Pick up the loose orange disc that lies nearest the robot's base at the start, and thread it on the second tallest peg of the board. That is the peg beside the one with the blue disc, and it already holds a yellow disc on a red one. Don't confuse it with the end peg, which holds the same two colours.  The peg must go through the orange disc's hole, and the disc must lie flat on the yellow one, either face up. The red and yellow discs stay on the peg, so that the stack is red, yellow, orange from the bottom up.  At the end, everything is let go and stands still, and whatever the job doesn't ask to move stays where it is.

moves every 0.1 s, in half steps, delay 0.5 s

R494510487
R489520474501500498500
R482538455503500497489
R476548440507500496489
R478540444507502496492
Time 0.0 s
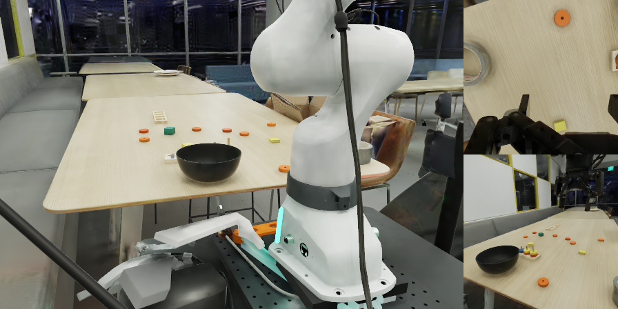C518 R546536514492599493400492504084e540429405

R477542440509502494492
R477546440509502494492
R477550440509502494494
R477560440509502494492
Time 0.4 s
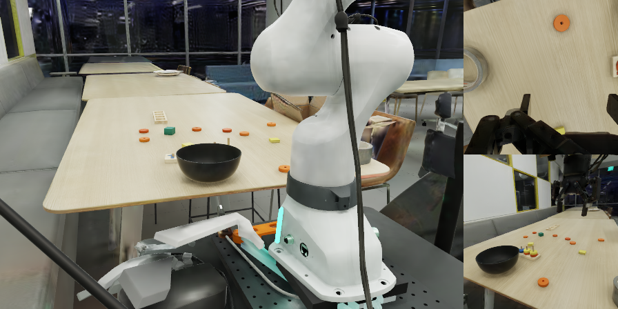C518 R544542509492599491400492503073e540429403

R480566441509502494492
R481566447509502494494
R483570453509502494500
R485566461509502494500
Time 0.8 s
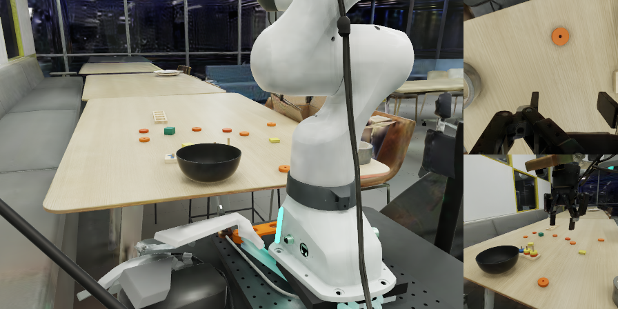C518 R540550501494600493400494502065e540429399

R487562468509502494500
R491542482507502496500
R493540489505502496500
R496536495505502496500
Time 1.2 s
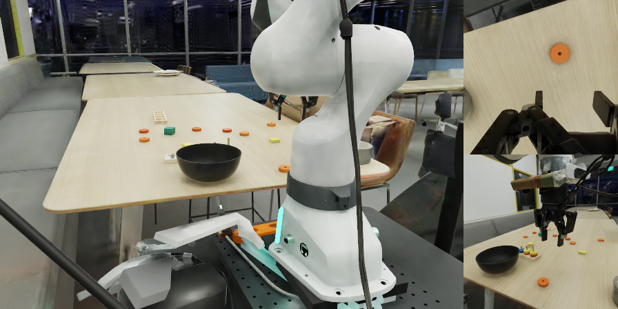C518 R538561493496600495400496502057e540429397

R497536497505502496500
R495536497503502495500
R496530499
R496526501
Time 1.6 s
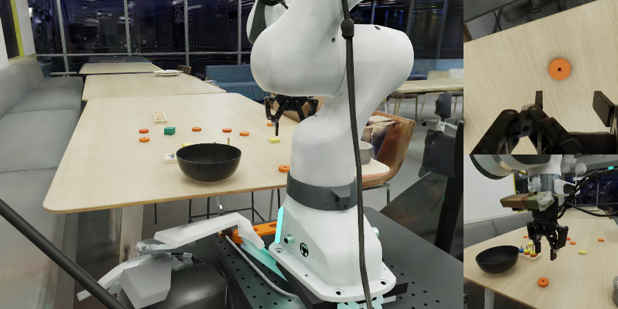C518 R536569488497600497400497502057e540429398

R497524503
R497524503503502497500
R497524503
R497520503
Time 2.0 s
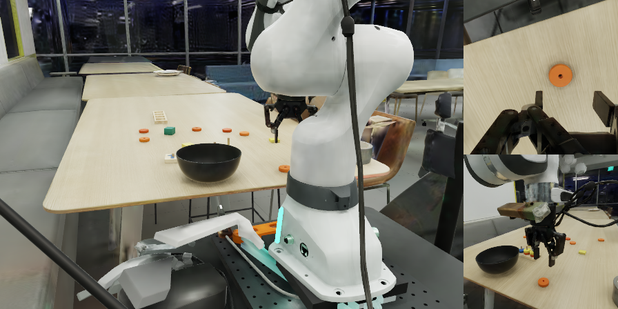C518 R536573487498600498400498502057e539429400

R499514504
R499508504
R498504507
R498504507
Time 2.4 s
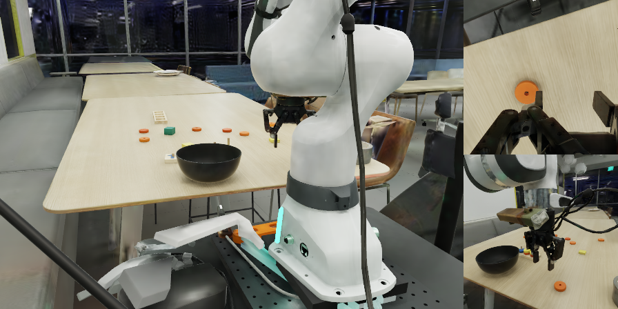C518 R535576487498600498400498502057e539429403

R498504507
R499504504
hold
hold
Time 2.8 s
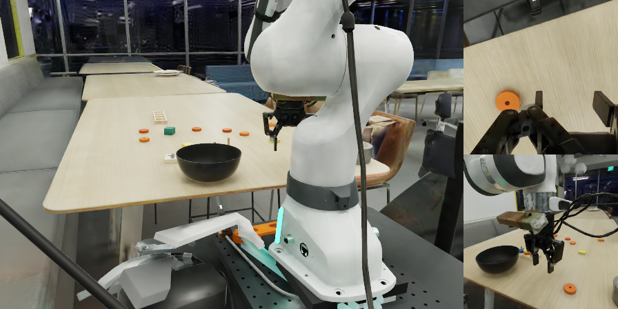C518 R535577486499600498400499502057e539429405

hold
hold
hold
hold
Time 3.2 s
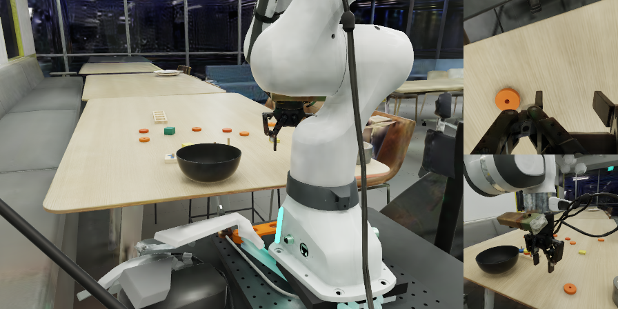C518 R535578487499600499400499503057e538429406

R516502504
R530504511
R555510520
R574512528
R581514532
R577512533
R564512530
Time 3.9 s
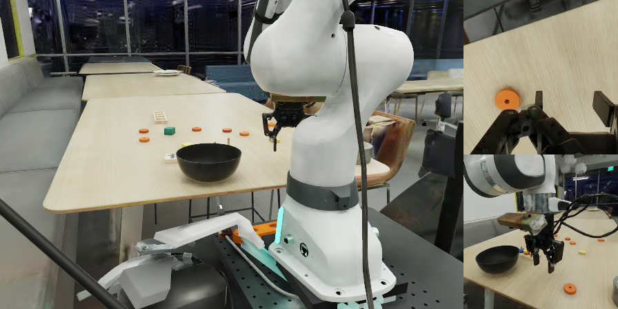C518 R535578487499600500400499503057e539429407

R553510527
R544508523
R537506521
R534504518
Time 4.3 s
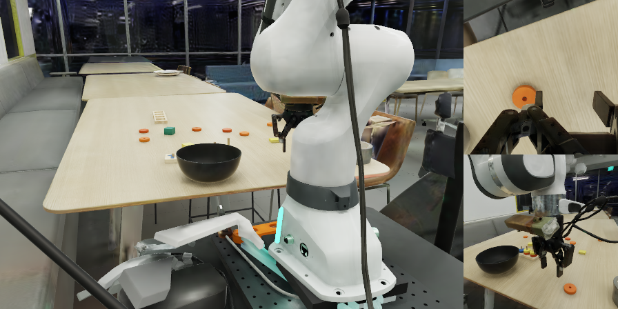C518 R543579489499600500400499505057e539430409

R532502518
R531502516
R531502516
R525502514
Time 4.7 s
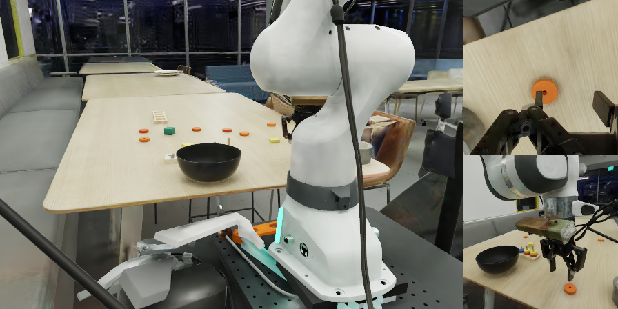C518 R549581492500600500400500504057e540430413

R520500513
R516500512
R513498511
R513498509
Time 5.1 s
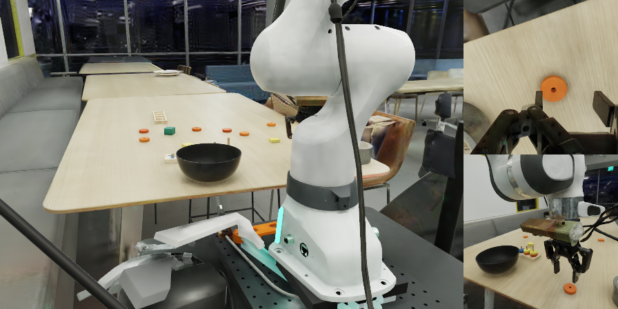C518 R553582493501600499400501504057e540431415

R513498509
R512500507
R509500504
R504500501
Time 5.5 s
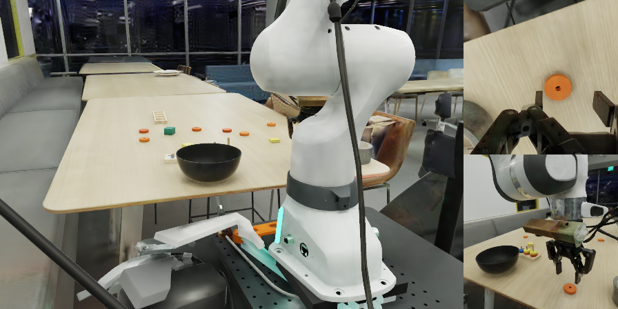C518 R553582493501600499400501504057e541431416

hold
hold
hold
R498498499
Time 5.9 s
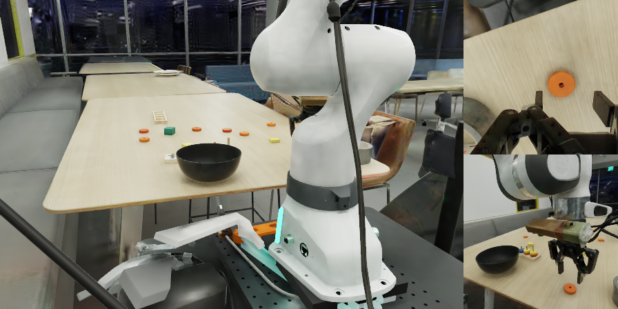C518 R555582495500600500400500504057e541431417

R498498499
R498498499
hold
hold
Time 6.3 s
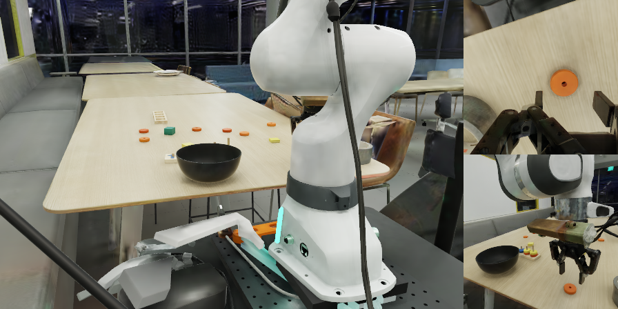C518 R555582495500600500400500503057e541431417

hold
hold
hold
hold
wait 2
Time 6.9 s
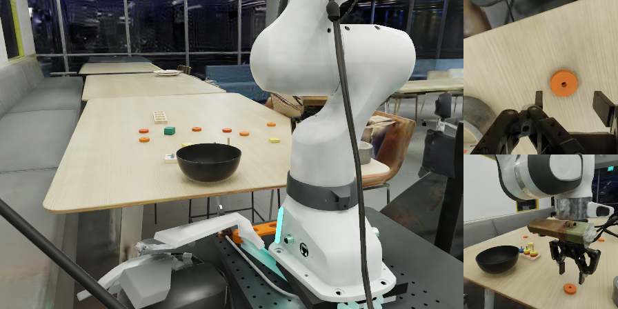C518 R555582495499600499400499503057e541432417

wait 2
R497514497
R496526495
R496532493
R498538494
R499540498
R502538499
R502536501
R502534501
R503530503
R503528503
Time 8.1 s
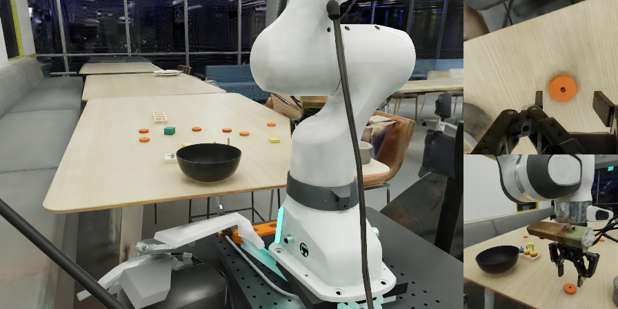C518 R555585494498600498400499504057e540432420

R504524505
R504520505
R504514505
R504512507505498496500
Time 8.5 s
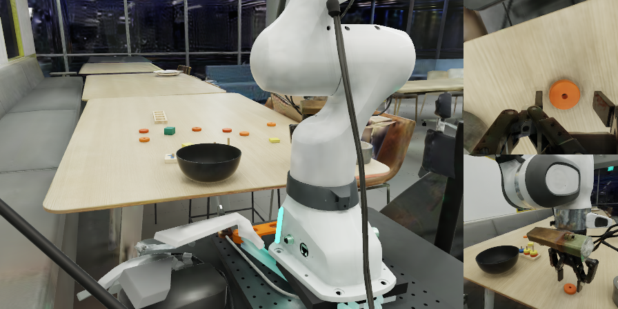C518 R555588493498600498400498504057e540433423

R506510507505498496500
R505510505
R504510501
R502508499
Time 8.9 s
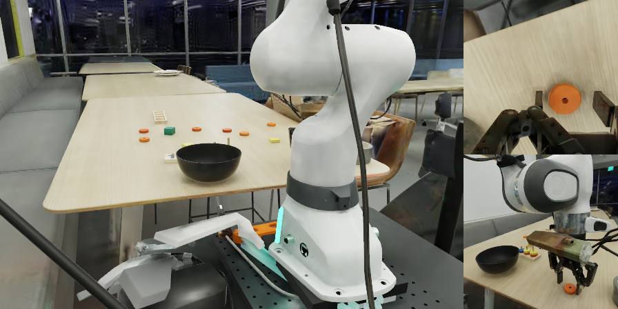C518 R554590493498600498400498503057e540434425

R499504498500500500460
R499500496500500500460
R499498498500500500460
R499492496500500500460
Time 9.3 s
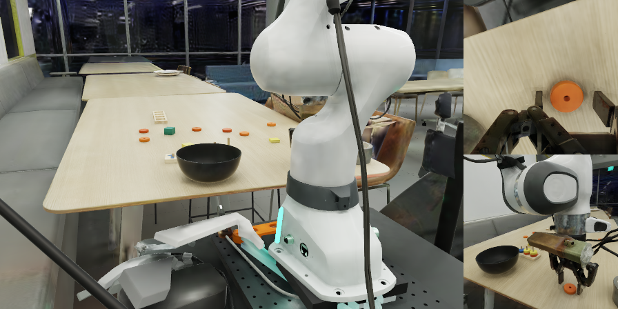C518 R555591494499600500400499503057e540434426

R500496494500500500464
R500496494500500500464
R500496494500500500464
R500496494
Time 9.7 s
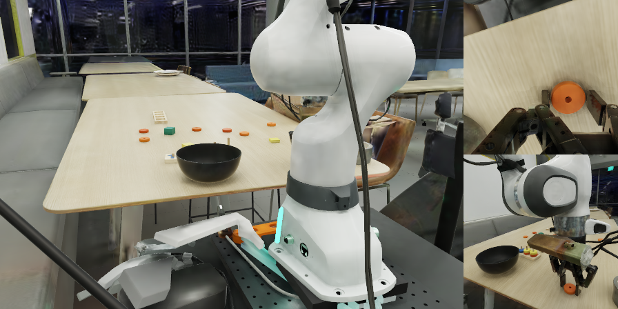C518 R555591495500600500400500502036e540435427

R500496494
R500496494
R500496494
R500496494
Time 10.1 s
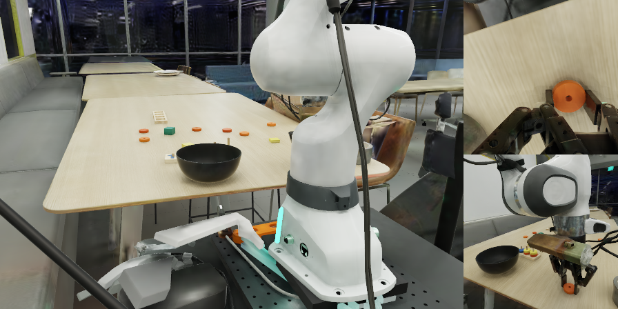C518 R555591494500600500400500502036e540435427

R500496494
R501496496
R501496498
R501496502
R501496504
R499496504
R499496504
hold
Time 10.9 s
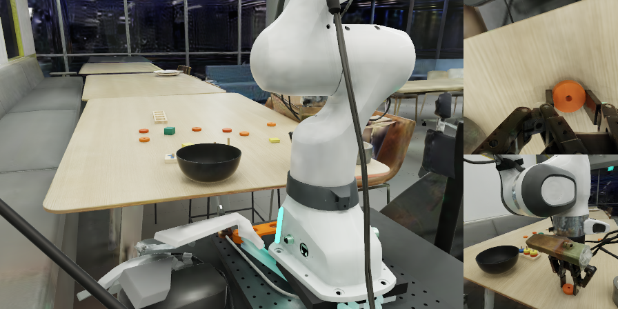C518 R555591493500600500400500502036e540434426

hold
hold
hold
hold
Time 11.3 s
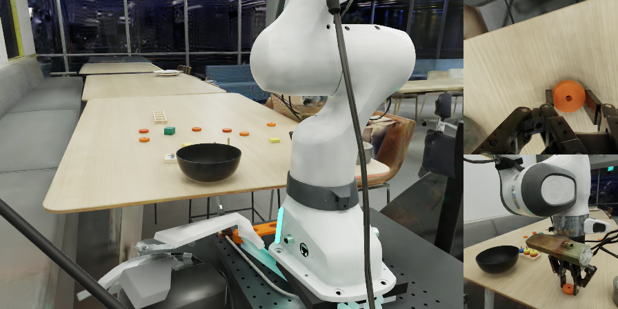C518 R555591493500600500400500502036e540434426

R498482501498510501490
R496464501498518501490
R481434505498532501490
R467410509501542502490
R446400515501548502490
R430400517501550502490
R420416520500550500490
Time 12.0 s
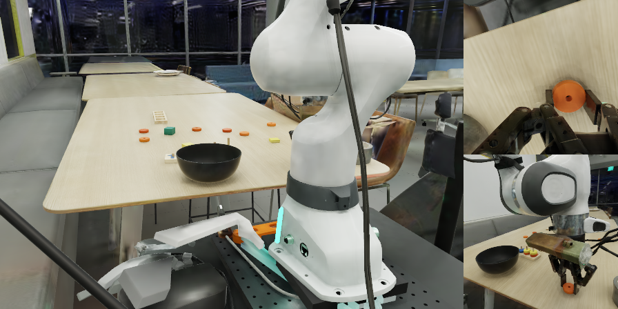C518 R555589494500600500400500505036e540433423

R415432521500548500490
R432454516498538501490
R432466518498538501490
R427470520498540499490
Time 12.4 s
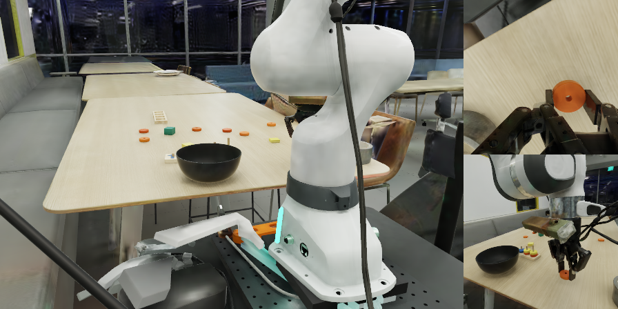C518 R549577495500600500404500527036e540431413

R435478520496534499490
R425478522496536501490
R419480524496538501490
R429484521496534501490
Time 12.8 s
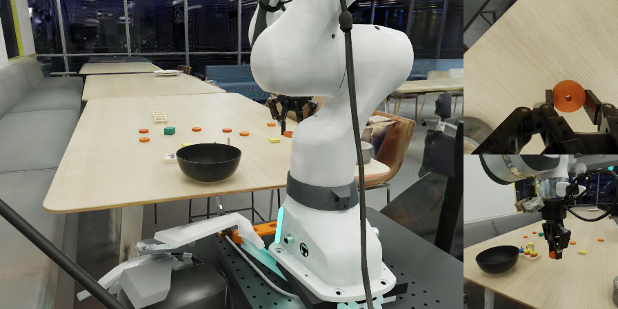C518 R537568498499600502412499547036e539429405

R419488524496536501490
R414492526497540503490
R422498525495534504490
R414504527495536504490
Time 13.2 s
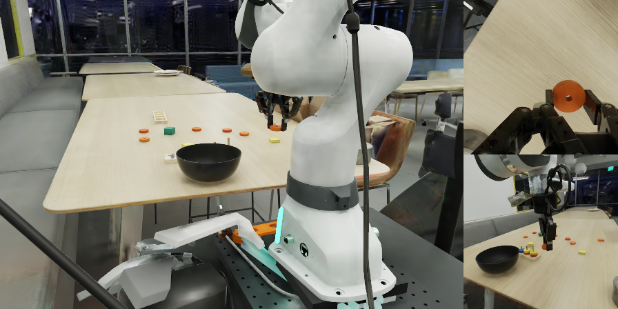C518 R527564500500600502422499562036e537429404

R408508529493540504490
R416510527493536504490
R410514529493536504490
R410516529493536504490
